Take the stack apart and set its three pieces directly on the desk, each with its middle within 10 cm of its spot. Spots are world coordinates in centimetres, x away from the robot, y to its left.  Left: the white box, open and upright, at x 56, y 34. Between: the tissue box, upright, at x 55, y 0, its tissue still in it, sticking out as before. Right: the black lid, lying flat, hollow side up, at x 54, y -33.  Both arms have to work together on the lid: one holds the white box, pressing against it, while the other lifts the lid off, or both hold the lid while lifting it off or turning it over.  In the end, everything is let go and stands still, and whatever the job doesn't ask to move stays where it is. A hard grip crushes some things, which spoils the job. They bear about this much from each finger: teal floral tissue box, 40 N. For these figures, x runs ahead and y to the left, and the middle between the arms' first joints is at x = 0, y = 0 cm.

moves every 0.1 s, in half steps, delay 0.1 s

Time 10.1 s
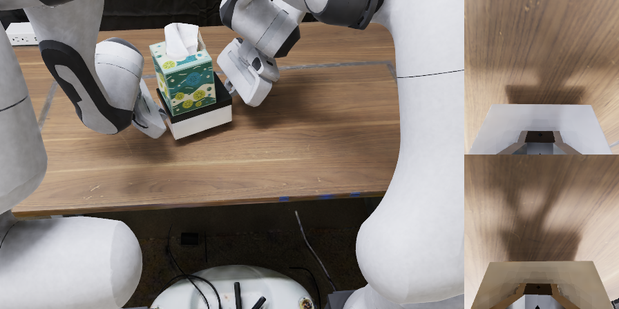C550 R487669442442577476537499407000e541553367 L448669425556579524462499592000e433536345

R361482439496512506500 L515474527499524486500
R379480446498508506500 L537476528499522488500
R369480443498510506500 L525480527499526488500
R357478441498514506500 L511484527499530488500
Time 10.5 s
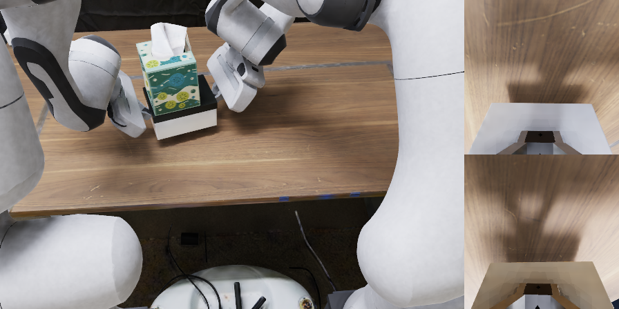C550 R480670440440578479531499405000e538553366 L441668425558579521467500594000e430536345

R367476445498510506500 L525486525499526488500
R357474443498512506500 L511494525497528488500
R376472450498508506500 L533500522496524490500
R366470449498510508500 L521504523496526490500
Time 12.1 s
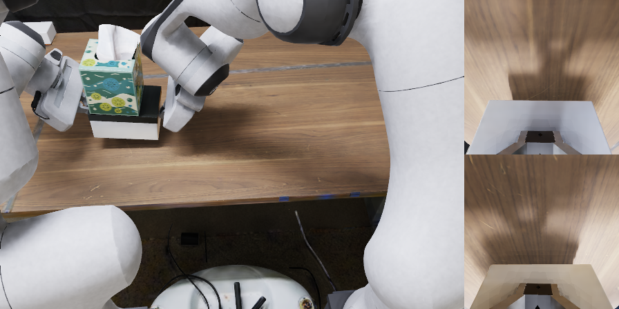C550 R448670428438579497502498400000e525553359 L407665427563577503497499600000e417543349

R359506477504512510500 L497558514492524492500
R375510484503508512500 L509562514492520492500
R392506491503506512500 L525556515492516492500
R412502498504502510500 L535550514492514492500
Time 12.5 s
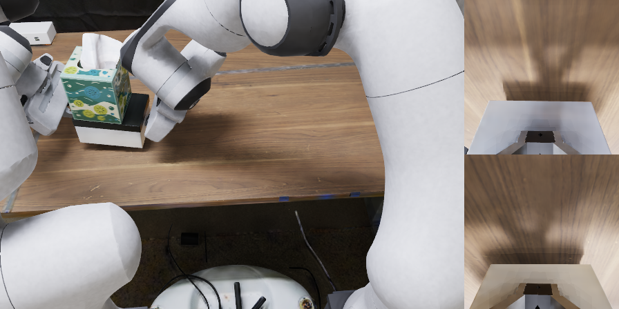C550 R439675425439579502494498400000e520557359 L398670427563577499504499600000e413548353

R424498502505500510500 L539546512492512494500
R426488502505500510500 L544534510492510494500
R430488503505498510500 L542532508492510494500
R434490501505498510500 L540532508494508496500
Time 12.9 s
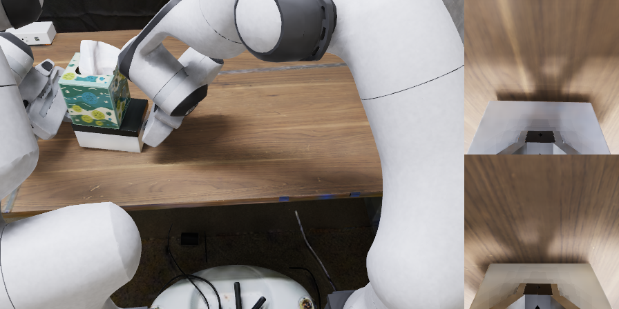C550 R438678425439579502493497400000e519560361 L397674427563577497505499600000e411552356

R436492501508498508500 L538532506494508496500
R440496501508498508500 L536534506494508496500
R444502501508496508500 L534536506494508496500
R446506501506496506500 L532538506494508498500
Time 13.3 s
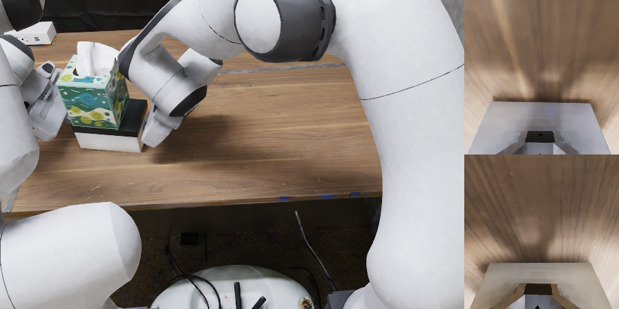C550 R438678425439579503492497400000e519560361 L396676428564577497506499600000e411553356

R448506501506496506500 L532534506494506498500
R448506501506496506500 L534528508496506498500
R448506501506496506500 L534526508496506498500
R448506501506496506500 L534526508496506498500
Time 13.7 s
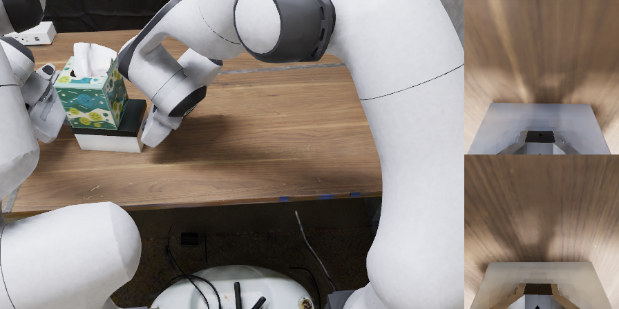C550 R438678425439579503492497400000e519560361 L396677428564577497506500600000e410554357

R448506501506496506500 L534526508496506498500
R448506501506496506500 L534526508496506498500
R448506501506496506500 L534526508496506498500
R448506501506496506500 L534526508496506498500
R466506502506496504500 L516524509496506500500
R484506503506498502500 L496520510498504502500
R506504504506498500500 L473516511
R526502503506498500500 L451510514498504506500
R536464504506498498500 L441474513498504506500
R544426502506498498500 L439440509498504506500
R530384499506498498500 L450404506496502504500
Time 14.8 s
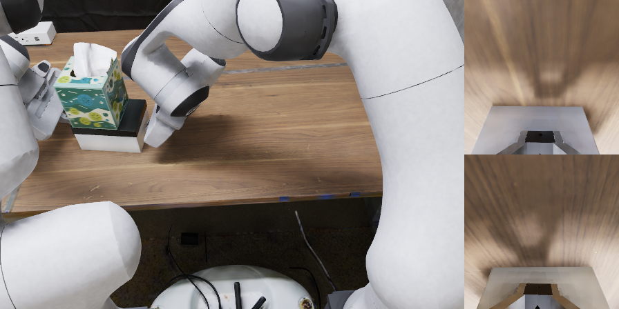C550 R440678426439579503491497400000e520559360 L392675429563578497506499600000e410553356

R516356495506496498500 L462376502496502506500
R489352489502494494500 L478364499496500508500
R469360488500494490500 L488362495494500510500
R463390488500494490500 L495386490493498512500
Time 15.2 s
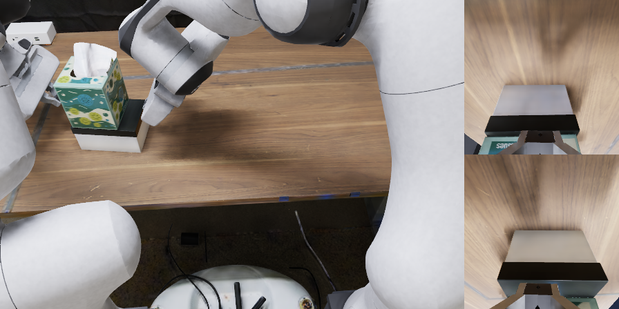C550 R440659427438578505491499400000e524549355 L388658431563578498507497600000e410548351

R461416488500496490500 L499412486493498512500
R476454493502496490500 L499454482492498510500
R492480500502496492500 L499486482492498508500
R502496504502496494500 L497506484490500507500
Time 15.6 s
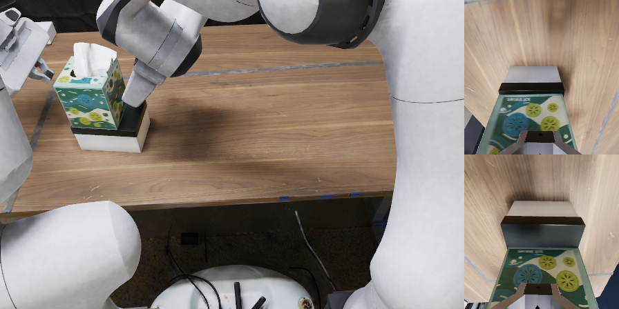C550 R434646425440580504492499400000e523544348 L388643431561579499507496600000e413541345

R506502506502496494500 L495514486490500507500
R504502506502496494500 L495512490492500508500
R502500504502496496500 L492510492492500508500
L492506496494500506500
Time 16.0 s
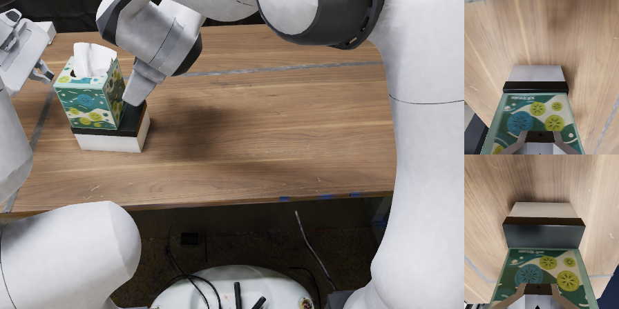C550 R434646426441580504492499400000e523543348 L388643430561580497507498600000e413540345

L494504498
L496504502
R498498502 L498502502
L498502504
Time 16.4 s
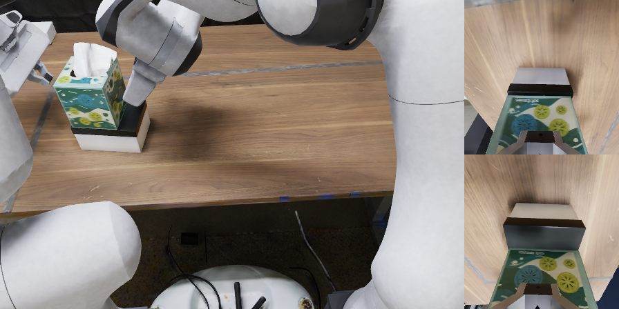C550 R434646426441581504493500400000e523543348 L388643429559580495507501600000e413540345

L498502504
L498502504
L498502504
L498502504
L498502504
L498502504
L498502504
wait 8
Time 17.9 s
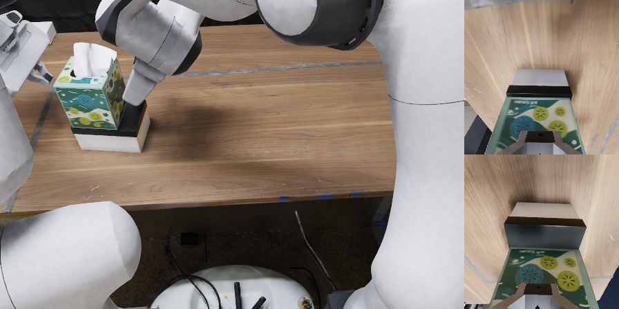C550 R434646426441581504493500400000e523543347 L387644429559581495507501600000e413540345

hold
R484502497 L522500495
R470504495500504500500 L542502492500502500500
R458506494 L559504489
R450508494 L567504485502502500500
R454510500 L561498483
R462510506 L551490480
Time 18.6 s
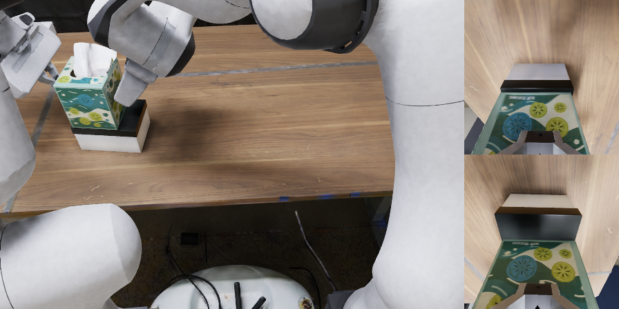C550 R429645424441580503493498400000e521544347 L393646430558581493510501599000e415540346

R469508511 L541484480502496496500
R475506511 L535482480500496494500
R476496507504502500500 L533478482500496494500
R474490505 L539474482498498492500
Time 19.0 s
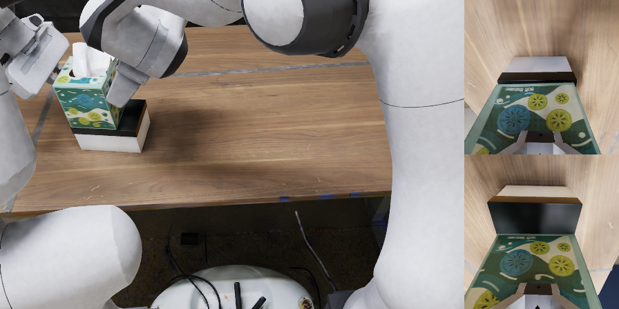C550 R426645424441581503492498400000e519546348 L397646429558581492511501599000e417539345

R476464505 L539452484498498492500
R478440505506502502500 L537432484498498492500
R478420503 L539418482498498492500
R478408497 L539410478498500490500
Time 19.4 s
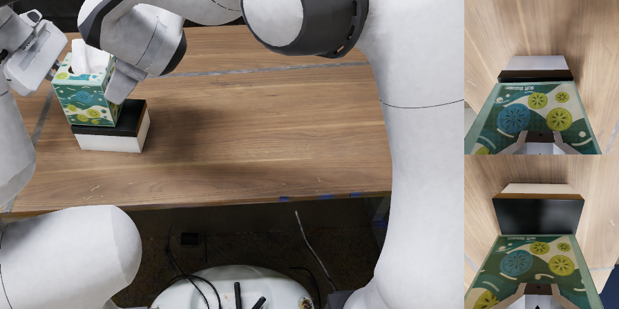C550 R426643425441581504491499400000e520545347 L397643430557582494510500600000e417538344

R478424493 L539428474496500490500
R480446491 L539452472495502490500
R481468489 L541472472493504490500
R483482489 L542486470493504490500
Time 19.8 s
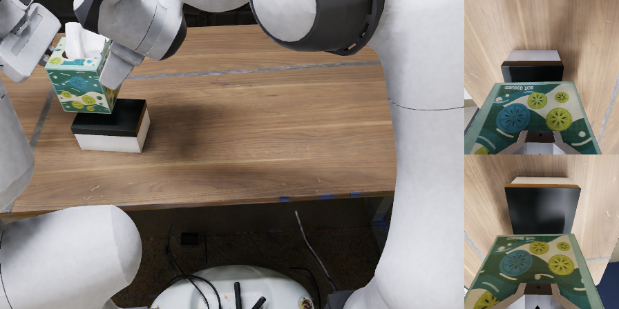C550 R425634426440580505491499400000e521542345 L396634431557582497508498600000e418535340

R483486489 L541488472493504490500
R481484489 L541488472493504490500
R481484489 L541488472493504490500
R481484489 L541488472493504490500
R504486496 L563490479493504490500
R526486503 L587490486492504492500
R551486513 L614492496492504492500
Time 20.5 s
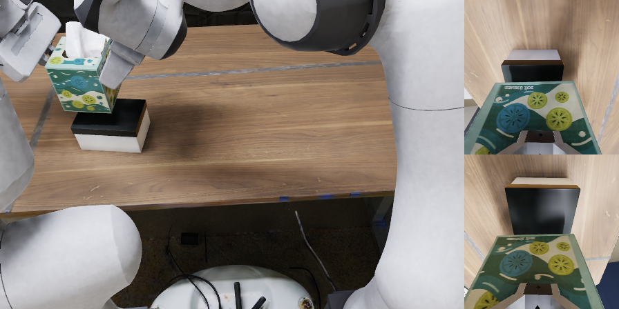C550 R427635426441580505491499400000e522542345 L398634431558582496509498600000e419535340

R571484518 L634492503492504492500
R577482518 L640494505494504492500
R577478518 L640494505496502492500
R573478514502498506500 L638494503496500492500
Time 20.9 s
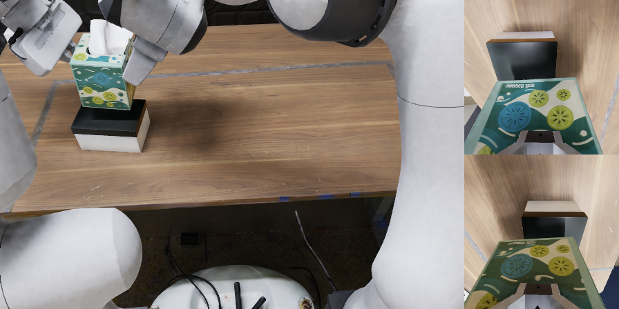C550 R438636431442582505490499400000e526540345 L409635435557582494511500599000e421535341

R571476514502498506500 L638494503496500490500
R572478512502498506500 L636494503496500490500
R571478514504498506500 L638494503498498492500
R569478513504498508500 L636496505498498492500
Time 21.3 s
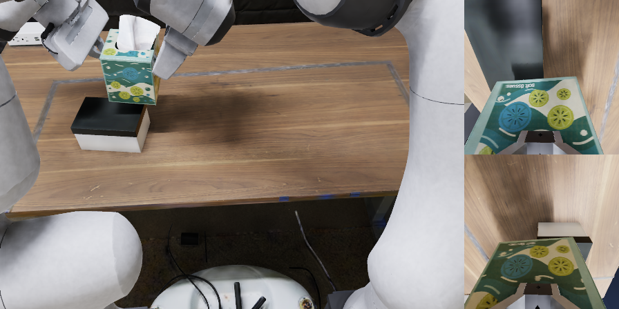C550 R453637436443582505490499401000e531537346 L423635439557582493512500599000e425535342

R569482513504498508500 L636500505496498492500
R568486511504498508500 L636504505496500492500
R564490511504498508500 L632510505496500492500
R558502511504498506500 L628524506496500492500
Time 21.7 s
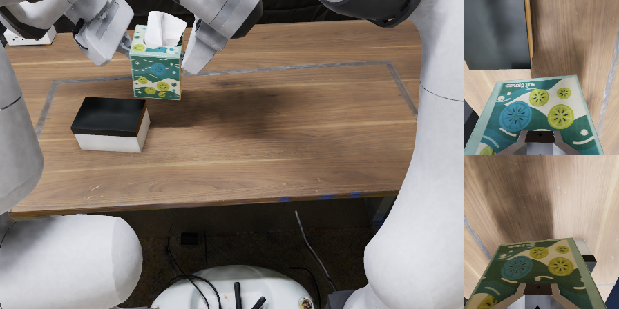C550 R467638440443582505490499401000e536536346 L438635443557582494511500599000e429535343

R554512511502498506500 L624536508496500492500
R544514510502498508500 L614540510496500492500
R537526512504498508500 L610550511494500492500
R533540514504498508500 L605558513494500492500
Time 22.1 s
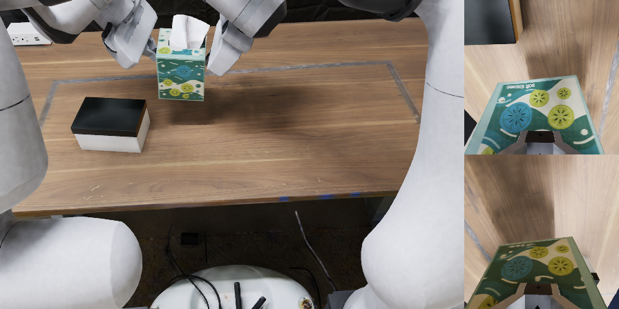C550 R480641443443582505489498401000e540536348 L451640446557582493512500599000e432537346

R521544513504498508500 L595556513496498492500
R519554513502498508500 L593560515496498492500
R519560515502498506500 L593564515496498492500
R513554517504498506500 L587554514496498492500
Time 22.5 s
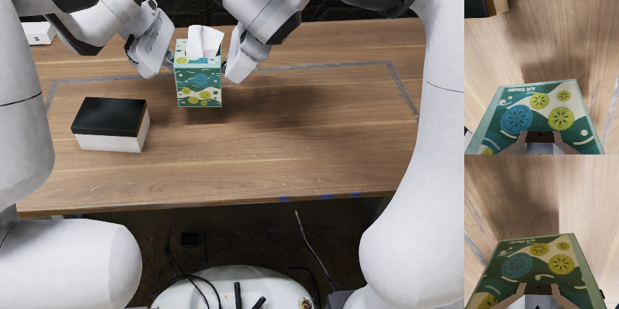C550 R489649445442582505489498401000e542538352 L460649448557582493512500599000e435542351

R509552518504498506500 L583552514498498492500
R503548520504498508500 L576546512498498492500
R497542520504498508500 L570540511498498492500
R489532519506498508500 L560530507498498490500
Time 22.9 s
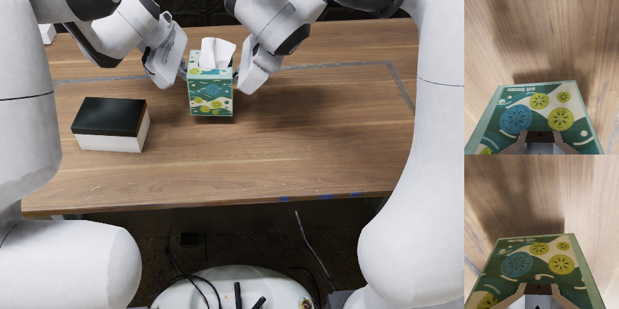C550 R496658446443582504489498401000e543541356 L466659450557582492512501599000e437547356

R479528515506498506500 L552524505498498490500
R473522513506498506500 L544520502498498492500
R469520513504498506500 L540516500498500492500
R469516513504500506500 L540512500500500492500
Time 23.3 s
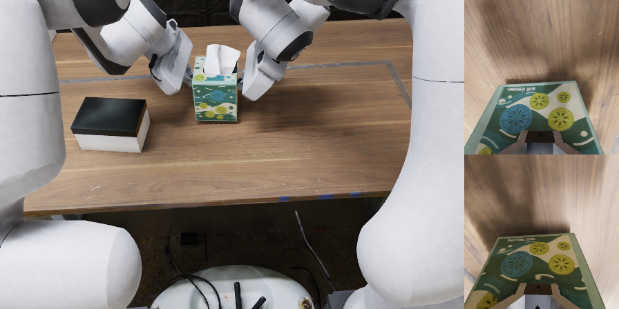C550 R498663447442582504490498401000e543544359 L469664451557582492512501599000e438551359

R469516513506500506500 L540510500500500492500
R469516511506500506500 L540510498500500492500
R469516511506500506500 L540512498500500490500
R469516511506500506500 L540510496500500490500
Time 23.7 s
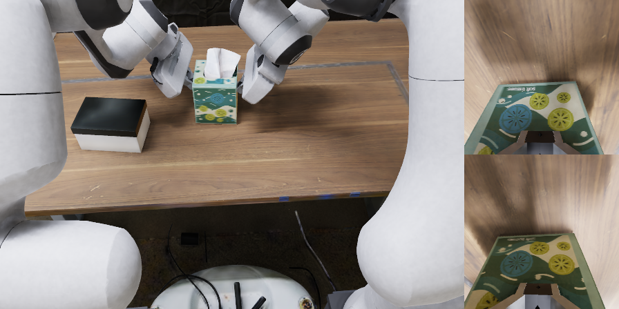C550 R498665447442581504490497401000e542545360 L469666451557582492511502599000e438552360

R469512511506500506500 L540506496500502490500
R470510509506500504500 L540504494500502492500
R470510509506500504500 L540504494500502492500
R470510509506500504500 L540504494500502492500
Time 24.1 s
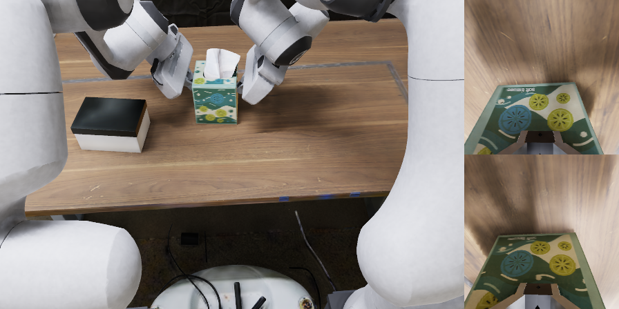C550 R498666447441581504490498401000e542546361 L469667452557582492511502599000e438553361

R470510509506500504500 L540504494500502492500
R470510509506500504500 L540504494500502492500
R470510509506500504500 L540504494500502492500
R470510509506500504500 L540504494500502492500
R490508507506500502500 L518500497502500492500
R508506506506502500500 L496496498502500494500
R528502495508498500500 L472486497506502494500
R547496484512496501500 L448476495510506495500
R552494459524486499500 L439456485520516491500
R549488434534476500500 L439436473531524489500
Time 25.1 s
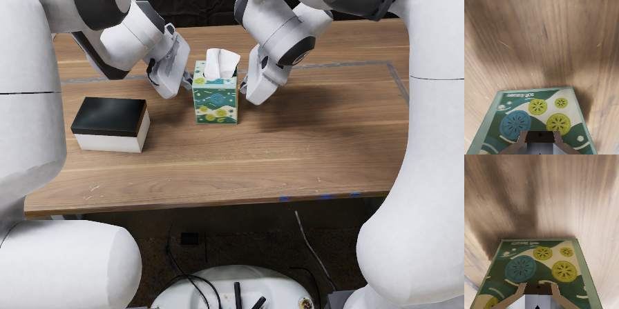C550 R501666447441581505492500400000e544545360 L465667452557582494513499599000e437552360

R540482414542470498500 L446420459537530488500
R535478402544468498500 L455410448539534486500
R533478398546466494500 L459408442541536488500
R533478398548466494500 L459412438541536488500
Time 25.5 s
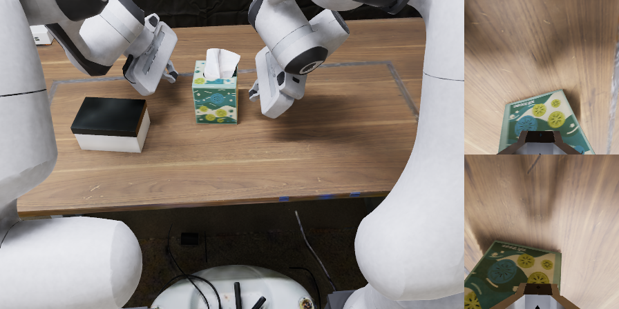C550 R506666439439578510506518402000e547541357 L456659452559581499527481594000e432547356

R527480403548466492500 L453418436541536488500
R521482409549466490500 L449426433543536488500
R508486418547466488500 L439434433543536490500
R496490424547466488500 L435442433543536490500
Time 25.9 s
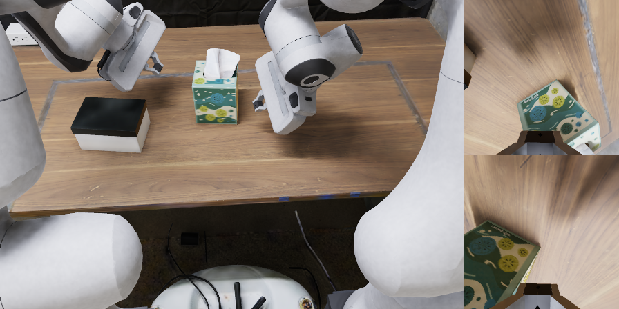C550 R508665428436575517523539411000e549536351 L447650447561579505543462582000e428540349

R481494433547468486500 L429450434543534490500
R471498440547468486500 L425456436543534490500
R480498455535476486500 L449466447532524492500
R470502460533478486500 L446472449530524493500
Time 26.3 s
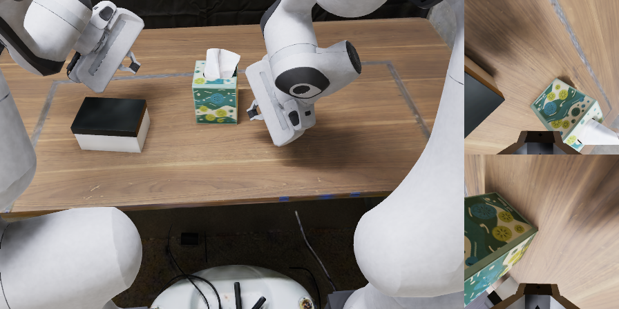C550 R504664420435572522537557426000e548533347 L435645441564576510554446564000e424535342

R462504466535478486500 L444476451532524494500
R463504470531480485500 L452478454528522493500
R455508470531478484500 L440478453530522493500
R449512473533478484500 L432478451534524494500
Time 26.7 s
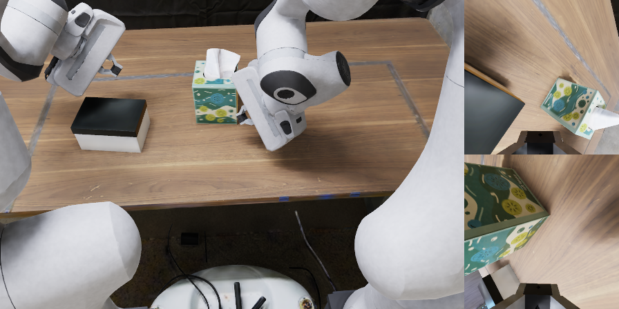C550 R497664417433570526546566441000e546533347 L425644437566574513561438549000e421534339

R455514478529480483500 L440478455530522493500
R449518481531480484500 L434480455532522494500
R443522483533478482500 L432480455534524496500
R451524486529482483500 L442480459532520496500
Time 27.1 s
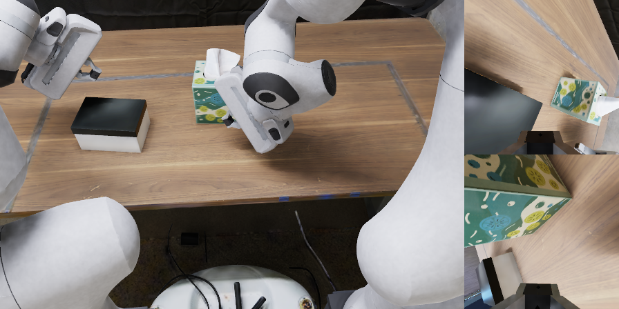C550 R488664415432567530553573457000e543534346 L413643433567572516566432532000e417534338

R447528485529480481500 L438480459534522496500
R445528487531478480500 L434480459536524496500
R454528490529482481500 L444480463532520496500
R446528491531480480500 L440492465536522496500
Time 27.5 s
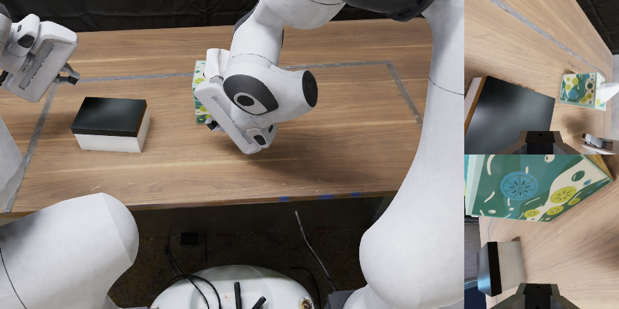C550 R479665413431564533560576475000e538535347 L402643429569570519569429514000e414534336

R438528495535478478500 L435502469540526496500
R452524496527482481500 L453504478532520496500
R446524501529482481500 L455528486532520496500
R440524505533480480500 L458548492536524496500
